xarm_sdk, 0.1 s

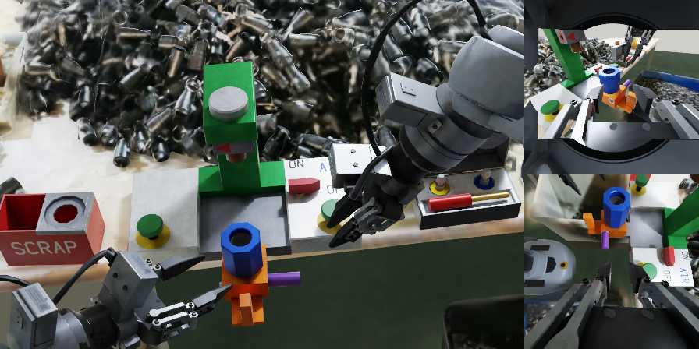R 584 -86 96, 6 55 -83, 100 -4 5, 29. L 533 71 105, 55 -79 -26, -83 -56 -4, 55. Camera -4 -1 850, 68 0 -73, -8 -99 -7
right.set_servo_cartesian([584.4, -85.5, 96.3, 176.7, -33.4, 89.6])
right.set_gripper_position(249)
left.set_servo_cartesian([533.3, 70.8, 105.0, -171.2, -74.7, -64.2])
left.set_gripper_position(476)

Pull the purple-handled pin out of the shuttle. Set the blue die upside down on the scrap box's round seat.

right.set_servo_cartesian([561.7, -59.1, 84.9, 179.4, -36.9, 88.6])
right.set_gripper_position(243)
left.set_servo_cartesian([541.1, 68.8, 100.2, -171.5, -85.4, -57.9])
left.set_gripper_position(624)
